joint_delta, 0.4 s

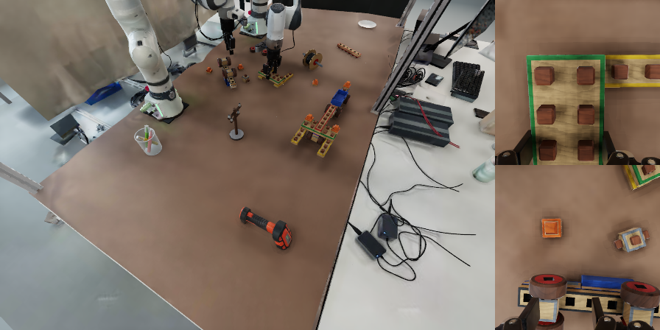R joints 48 -2 27 -142 2 140 21, 113 -72 153, 0 0 -100, 80 -60 0, 54. L joints -37 40 -22 -102 21 138 125, 364 -12 36, -1 1 -100, 23 97 1, 64. Camera 821 -1087 765, -29 48 -83, 87 49 -2

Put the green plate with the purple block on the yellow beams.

L494492508481517528482459
